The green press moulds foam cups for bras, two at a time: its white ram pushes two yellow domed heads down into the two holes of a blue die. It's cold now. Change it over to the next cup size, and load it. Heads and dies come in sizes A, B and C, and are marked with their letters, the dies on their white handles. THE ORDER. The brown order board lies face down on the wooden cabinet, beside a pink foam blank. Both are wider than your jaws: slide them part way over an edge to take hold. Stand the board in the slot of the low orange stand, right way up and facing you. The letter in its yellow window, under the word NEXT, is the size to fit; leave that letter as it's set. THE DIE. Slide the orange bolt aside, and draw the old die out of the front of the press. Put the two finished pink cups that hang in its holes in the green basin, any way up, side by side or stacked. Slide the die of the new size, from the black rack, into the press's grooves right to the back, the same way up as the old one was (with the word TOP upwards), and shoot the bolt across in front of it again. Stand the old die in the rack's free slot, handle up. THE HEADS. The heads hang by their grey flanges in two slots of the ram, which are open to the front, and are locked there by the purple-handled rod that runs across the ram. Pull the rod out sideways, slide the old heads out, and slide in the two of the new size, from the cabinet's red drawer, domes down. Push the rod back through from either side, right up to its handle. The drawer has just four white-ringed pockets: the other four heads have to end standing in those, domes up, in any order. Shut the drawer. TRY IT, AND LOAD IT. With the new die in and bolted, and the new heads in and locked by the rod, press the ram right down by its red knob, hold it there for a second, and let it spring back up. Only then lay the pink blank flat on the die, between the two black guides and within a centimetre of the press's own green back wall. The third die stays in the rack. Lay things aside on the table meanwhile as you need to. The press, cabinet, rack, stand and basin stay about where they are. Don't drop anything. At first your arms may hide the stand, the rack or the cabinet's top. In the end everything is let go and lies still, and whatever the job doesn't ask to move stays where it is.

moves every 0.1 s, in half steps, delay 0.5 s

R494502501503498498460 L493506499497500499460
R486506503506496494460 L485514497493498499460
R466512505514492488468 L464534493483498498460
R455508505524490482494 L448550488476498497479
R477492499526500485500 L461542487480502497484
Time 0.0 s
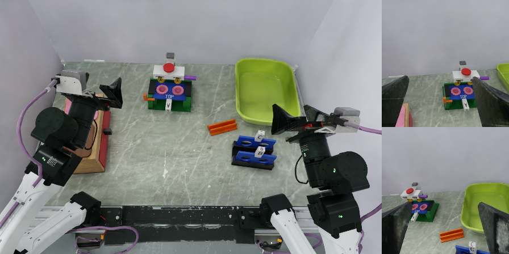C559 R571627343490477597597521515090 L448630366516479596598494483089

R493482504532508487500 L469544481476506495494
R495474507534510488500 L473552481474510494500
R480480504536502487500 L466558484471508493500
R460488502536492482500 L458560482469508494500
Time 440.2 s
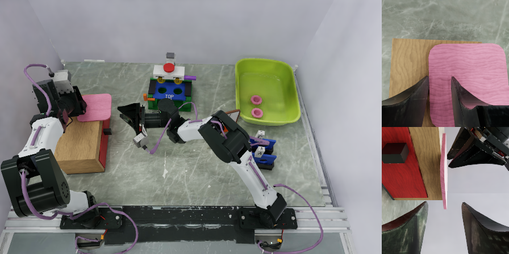C559 R443703383400500492500400501046 L406700392501556583599487508031

R500494500 L501504497
R500494500 L501506497
R500494500 L501504497
R500494500 L501504497
R496494500 L501500497498502501500
R491496500500498500500 L500494496
R480496497500496500500 L499478494504500503500
R470502496500492500500 L496462493509500504500
R462514494498492497500 L492442490516500507500
R458528491495490496500 L486424496522498511500
R469534490493492492500 L485422506527498512500
R474530489494494494500 L478416510531498515500
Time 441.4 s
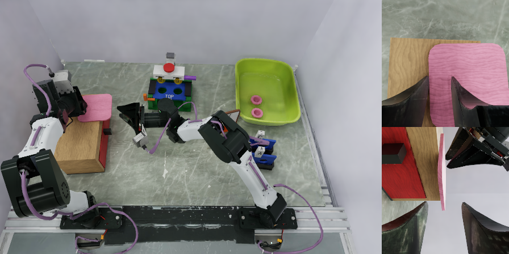C559 R442701383400499492501400500046 L406700391502557582599485507031

R479526491494494494500 L474416510529498516500
R478520494495496496500 L470420508529496516500
R482520496495496496500 L470422512528496517500
R484522495494496494500 L471424514528496517500
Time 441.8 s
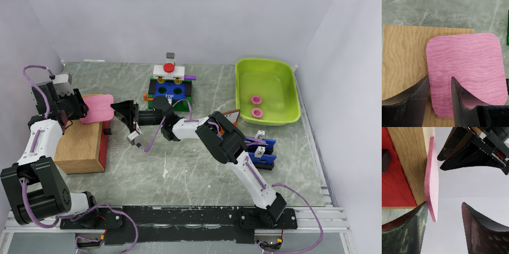C559 R437699383401497490503400499046 L409698387504559580598484507031

R485524494496498493500 L472428516528498517500
R485524497497498495500 L469426515529498518500
R485524497497498495500 L468422516529498518500
R487522498 L469426519529498518500
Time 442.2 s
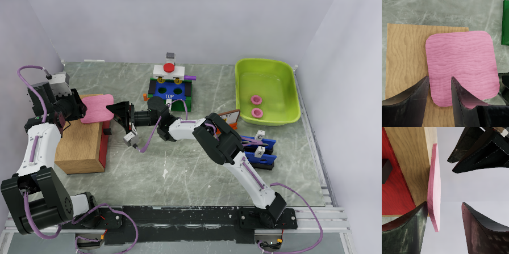C559 R433700382401498488503400499046 L409694384505557582598483506031

R490524499 L471428523529498518500
R490520499 L471428525529498518500
R491518500 L469428526529498518500
R494520501 L468430529529496518500
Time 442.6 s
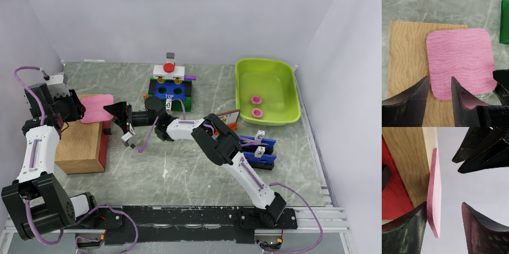C559 R431700381401498487502400500046 L409692382505557582598483506031

R497520502 L469430531529496518500
R499520503 L470428533530496520500
R499520503 L470428533530496520500
R499518503 L470428533530496520500
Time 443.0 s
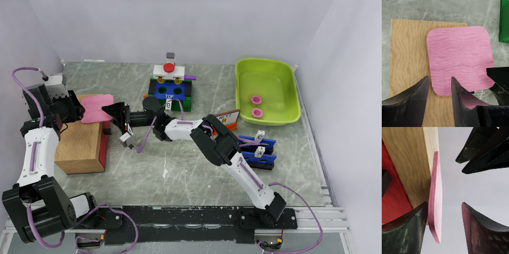C559 R429701381401498486502400500046 L409692380505557582598483506031

R499518503 L470428533530496520500
R499518503 L470428533530496520500
R499518503 L470430533529496518500
R499518503 L470436533528496517500
R499516503 L474448531524496514500
R499514503 L477460524519496510500
R500506500 L480464522517496509500
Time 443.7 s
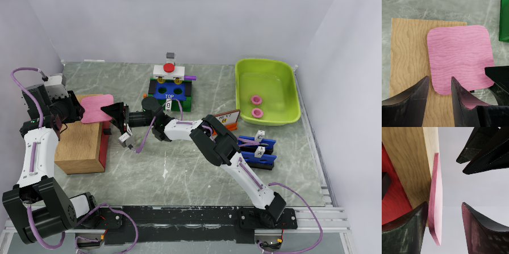C559 R429701381401499486501400500046 L409691380505557582598483506031

L480466522517496509500
R500494500 L482466521517496509500
R500494500 L482466521517496509500
R500494500 L482466521517496509500
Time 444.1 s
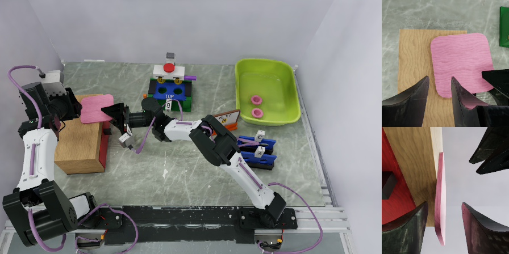C559 R429703381401500486500400501046 L407687381503553585599487505031

R500494500 L483466523516496507500
R500494500 L483466523516496507500
R500494500 L484468520516496507500
R500496500 L486470519513498507500
R502496499 L487472518513498507500
L487474518513498507500
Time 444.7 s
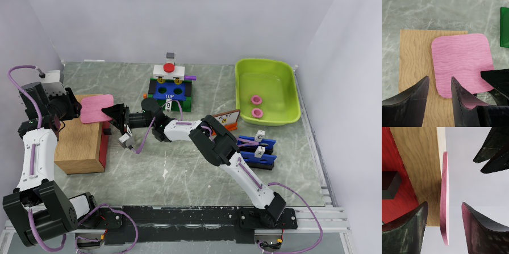C559 R429704381401500487499400502046 L407687381503552585599487505031

L486474517512498505500
L486474517512498505500
L486474517512498505500
L489474517512498505500
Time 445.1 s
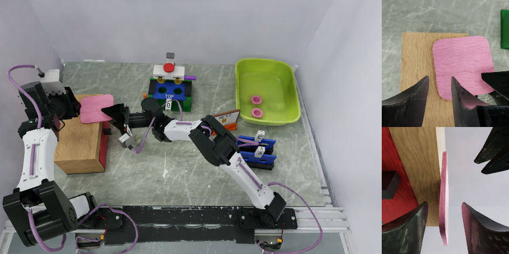C559 R429704381401500487499400502046 L407686382502551586599488505031

L489474517512498505500
L491478517512498505500
L492482514509498504500
L492484511509498504500
L492486511506498503500
L492486511506498503500
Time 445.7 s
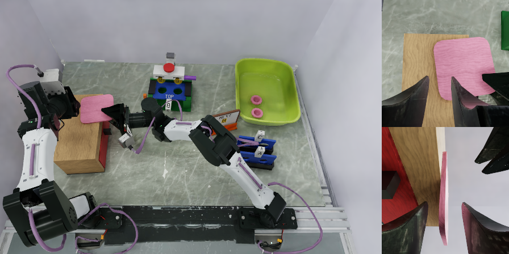C559 R429704381401500487500400501046 L406686382501550586599488505031

L494486510506498503500
L492486511506498503500
L494486510506498503500
L494486510506498503500
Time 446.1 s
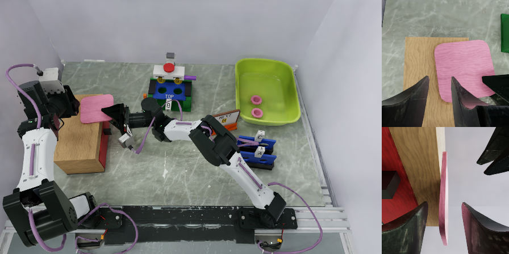C559 R429704381401500487500400501046 L406685383500549587599489506031

L494486510506498503500
L494486510506498503500
L494486510506498503500
L494488510506500503500
L495490507
L498494505
L499496503
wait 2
R500494500500500500460
R502490499500500500460
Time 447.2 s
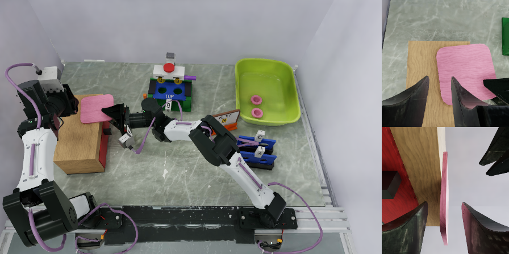C559 R429704381401500487500400501046 L405683384500547588599490506031

R512478500500500500467
R520472503497500499494
R544458505497500499495
R566446512497500499495
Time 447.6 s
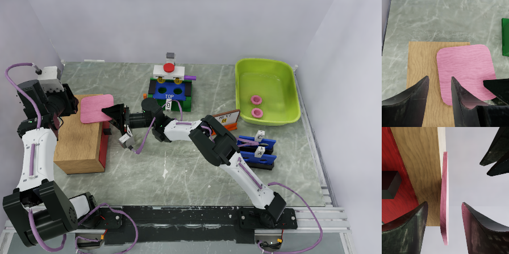C559 R429704381401500487500400501034 L405683384499547588599490506031

R561446512
R572442519
R577444519
R588448511
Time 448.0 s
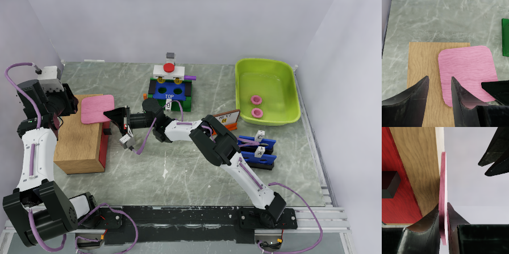C559 R430703380401500487500400501006 L405683384499546589599491506031

R563446506504496507495
R565438505507500508495
R570438502508504510495
R565448498506504506495
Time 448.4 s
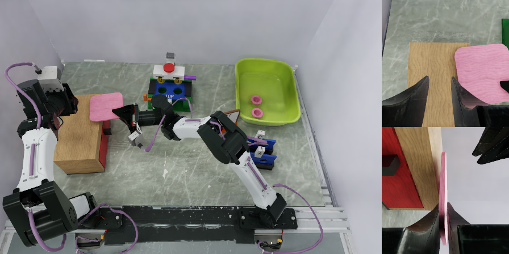C559 R441701382401503488497400503006 L405683384499546589599491506031

R556448494507514508495
R547448494508524510495
R544458492507538508495
R538458499507550508495
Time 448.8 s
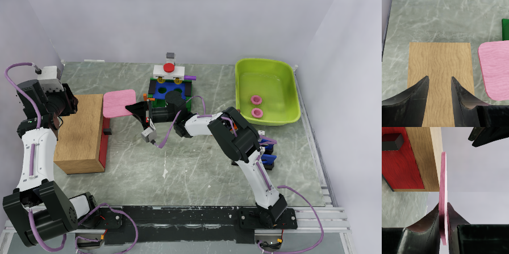C559 R453698384401503491496400505006 L405683384499546589599491506031

R527456499508556510495
R522456495508558510495
R527458499508560510495
R533460507508562510495
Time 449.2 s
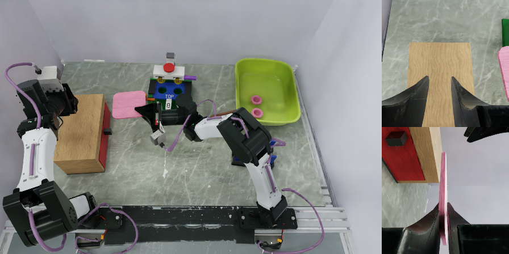C559 R462696381400504498496400505006 L405683384499546589599491506031

R538458511508564510495
R540456510509566511495
R542456506507566512495
R543456504507566512495
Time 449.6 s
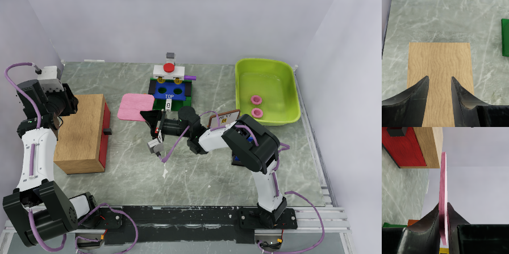C559 R464696377402505517495400504006 L405683384500546589599491505031

R548458503507566512495
R550458504507566512495
R554460502505566513495
R553462500505566513495
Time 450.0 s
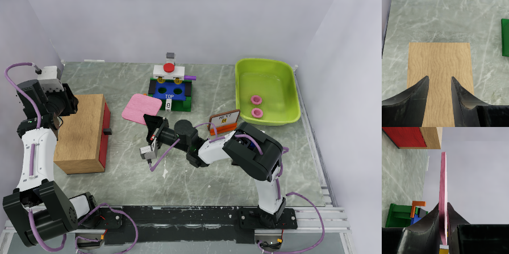C559 R467696374409507542494400503006 L405683384500546589599491505031

R554462498505568513495
R553462496505568513495
R546466500503568514495
R538474506502566512495
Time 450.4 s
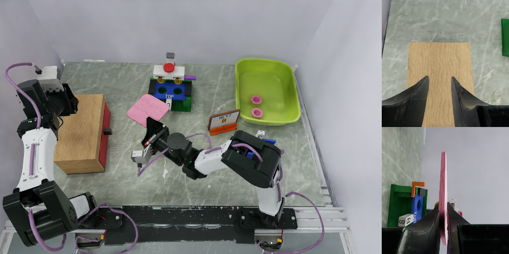C559 R470695371424506564494400502006 L405683384500546589599491505031

R523498521500566509495
R514530529496566505495
R503558542493568499495
R496568546493566499495
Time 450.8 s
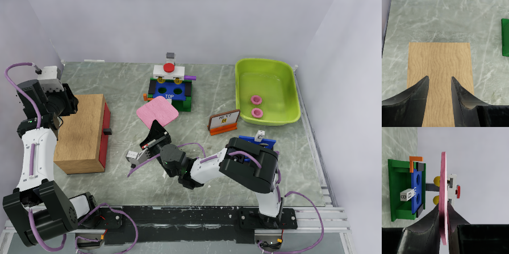C559 R476694368444504582495400501006 L405683384500546589599491505031

R493568550493562499495
R498568554493560499495
R506566561492548498495
R513564568492540498495
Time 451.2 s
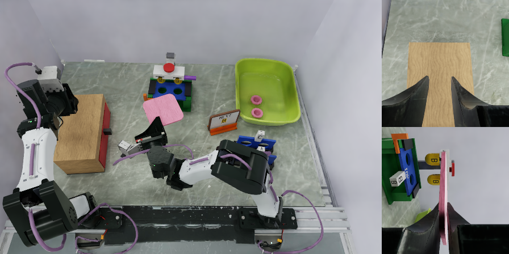C559 R477691371469499595500400499006 L405683384500546589599491505031

R518552554493528495495
R516546549494518497495
R511540540494512497495
R504536541495508498495
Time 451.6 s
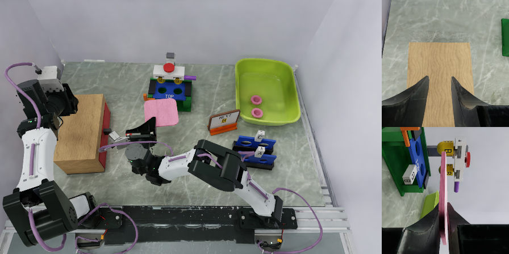C559 R473700378494502600501400502006 L405683384500546589599491505031

R500530532497506499495
R498530529
R499530530
R497526531
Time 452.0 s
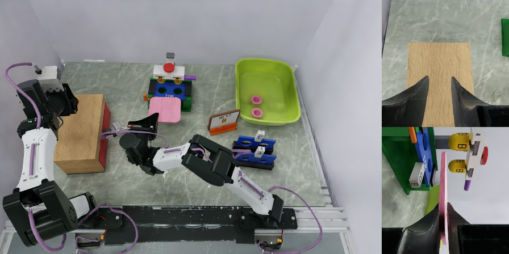C559 R475706387507504600500400504006 L405683384500546589599491505031

R495520532
R494516526
R494514526
R494516526
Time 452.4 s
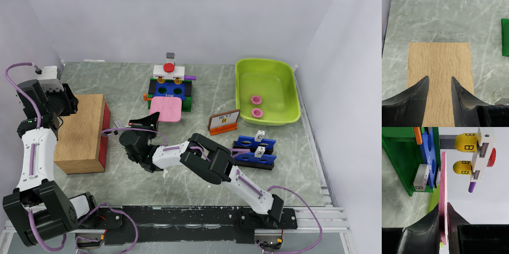C559 R475709390509506599500400506006 L405683384500546589599491505031

R494516526
R495514524
R496512518
R494508515
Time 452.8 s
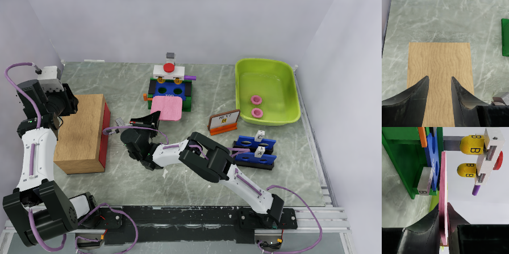C559 R476711392509506599499400506006 L405683384500546589599491505031

R493506513
R493506513
R493506513
R493506513
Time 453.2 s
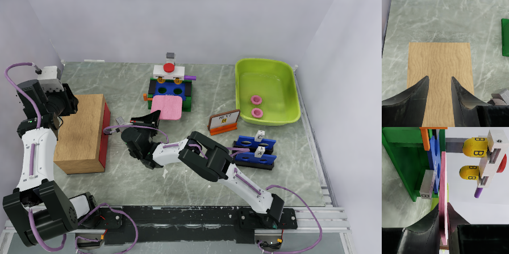C559 R476713394509506599499400506006 L405683384500546589599491505031

R497506511
R499506507
R502502503
hold
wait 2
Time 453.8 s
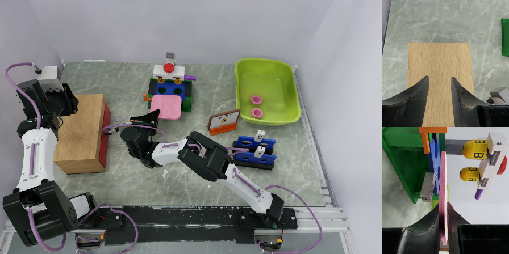C559 R475713395509506599500400506006 L405683384500546589599491505031

R499502503
R501504502
R503508505
R505514509
R506514510
R506516510
R506516510500502500495
R504512507
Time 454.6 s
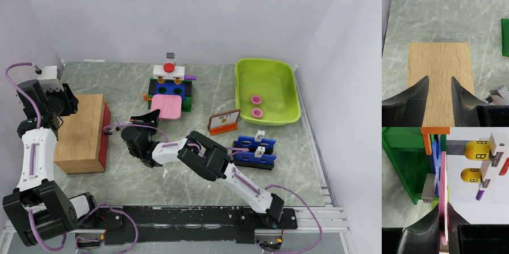C559 R475714396509506599500400506006 L405683384500546589599491505031

R501508506
R502506503
R502502503
hold
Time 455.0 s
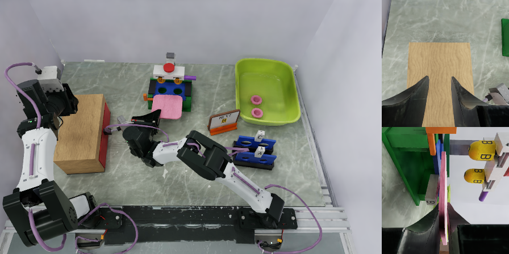C559 R476716397510506599500400506006 L405683384500546589599491505031

hold
hold
hold
R499502503
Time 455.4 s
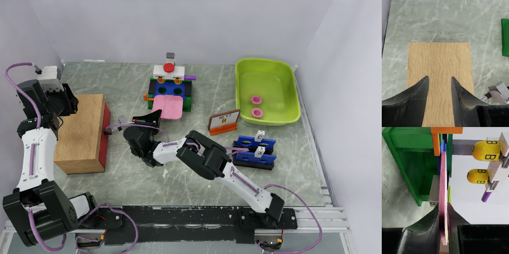C559 R477717398510506599500400506006 L405683384500546589599491505031

R499502507
R502502515
R501500522
R503502530
R503502535502500499495
R502504536
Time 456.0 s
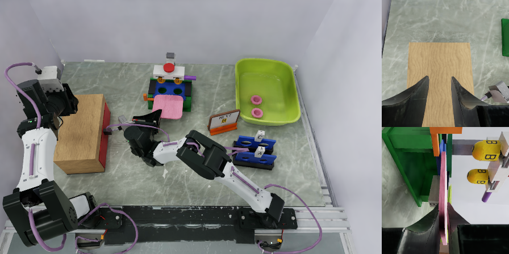C559 R477717398510506599500400506006 L405683384500546589599491505031

R500504537503500498495
R499502535
R498502533
R499502530503498498495
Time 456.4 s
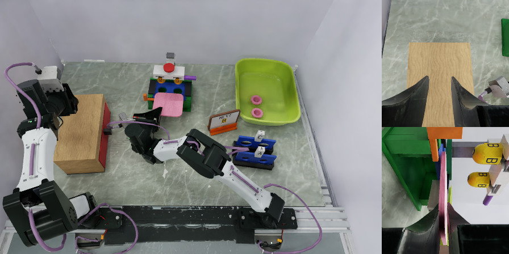C559 R477717403511505599501400505006 L405683384500546589599491505031

R498502526
R498502522
R498502517
R498502517
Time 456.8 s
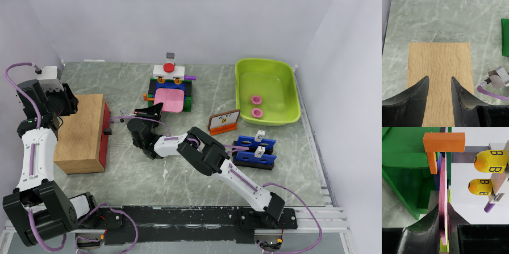C559 R478718408512504599501400504006 L405683384500546589599491505031

R498502517502498499495
R497502515
R498502513
R498502508
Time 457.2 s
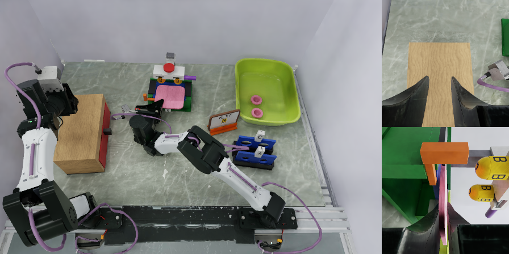C559 R478718412512502599500400502006 L405683384500546589599491505031

R497502504
R497500502
R497502502
R497500502
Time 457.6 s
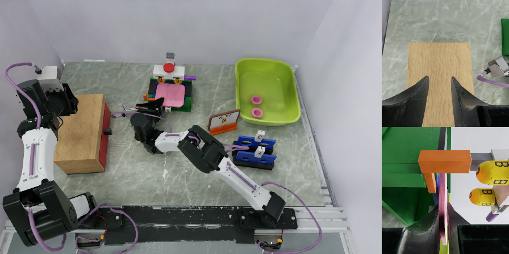C559 R478718414512502599500400502006 L405683384500546589599491505031

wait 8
R498502501500498500531
R497502499500498500531
R497502495500498500526
R501506490
R504506482
R505506476
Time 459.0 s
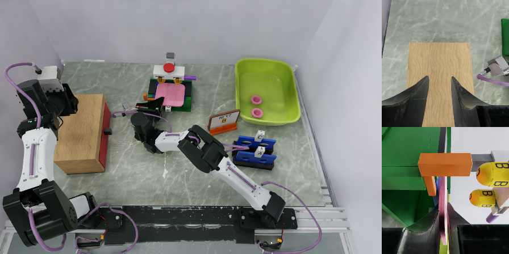C559 R478718415512501599500400501008 L405683384500546589599491505031

R507508476
R511510478
R509508479
R508506482
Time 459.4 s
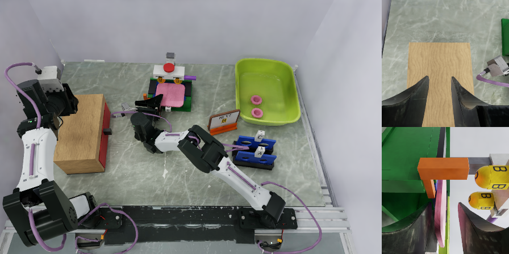C559 R477718415510501599500400501036 L405683384500546589599491505031

R507506480
R507506480
R507506480
R506504483
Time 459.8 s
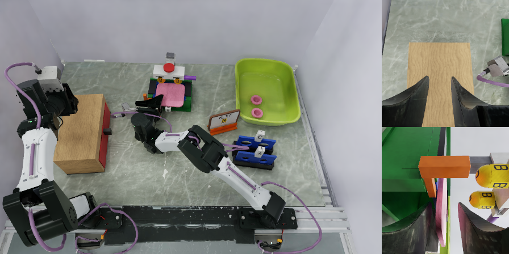C559 R477718415510501599501400501036 L405683384500546589599491505031

R506504483
R505500484
R503496485
R503496485
R503496485
R503496485
R503496485
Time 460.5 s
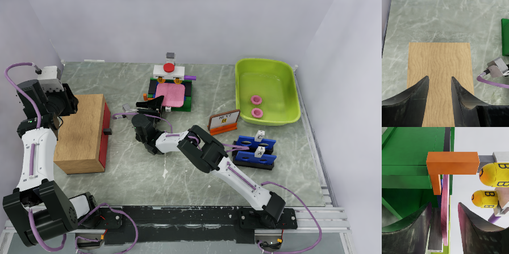C559 R478720415510502599500400502036 L405683384500546589599491505031

R502494487
R501486490
R503482496
R504482500
R504482500
R504480500
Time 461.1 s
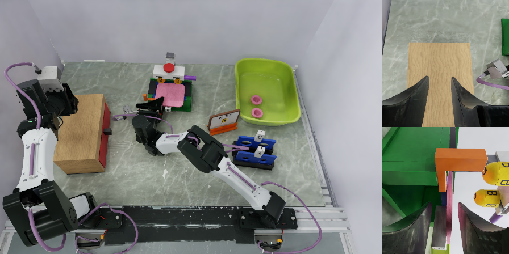C559 R478721414510502599498400502036 L405683384500546589599491505031

R504480500
R503482501
R503480501
R503480501
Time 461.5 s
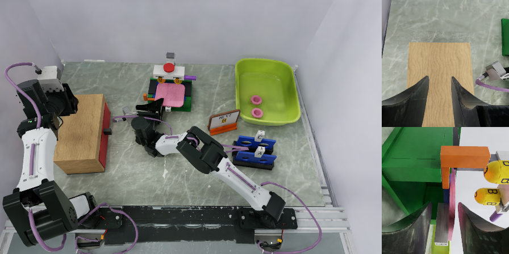C559 R478722413510502599498400503036 L405683384500546589599491505031

R503480501
R503480501
R503480501
R503480501
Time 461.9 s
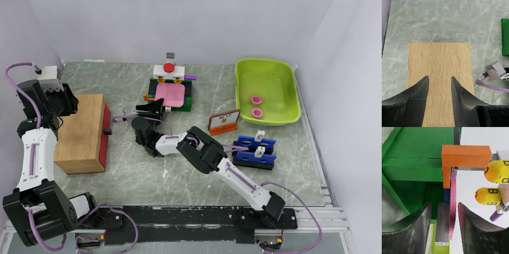C559 R478722413510502599498400503036 L405683384500546589599491505031

R503480501
R501480502
R501482502
R501482502
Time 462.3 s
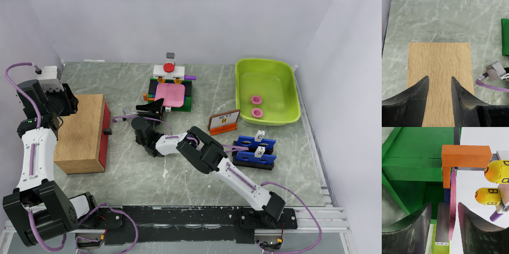C559 R478722413510502599498400503036 L405683384500546589599491505031

R499484503
R499484503
R499484503
R499484503
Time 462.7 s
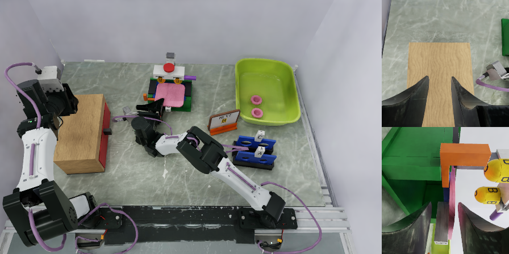C559 R478722413511502599498400503036 L405683384500546589599491505031

R499484503
R501486502
R501488502
R501492502
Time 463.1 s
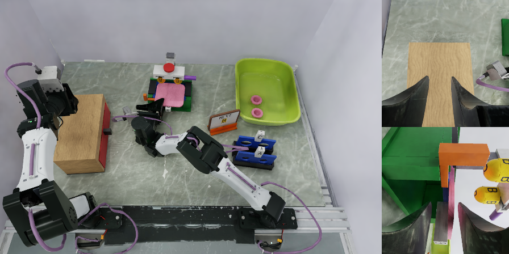C559 R478721413511502599498400502036 L405683384500546589599491505031

hold
hold
hold
R501504502500500500464
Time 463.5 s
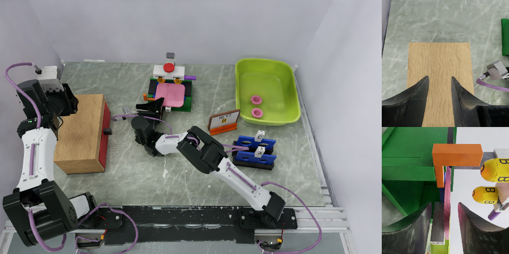C559 R478720413511502599499400502036 L405683384500546589599491505031

R501504502500500500464
R500504504500500500478
R499506507499500498495
R500506512499500498495
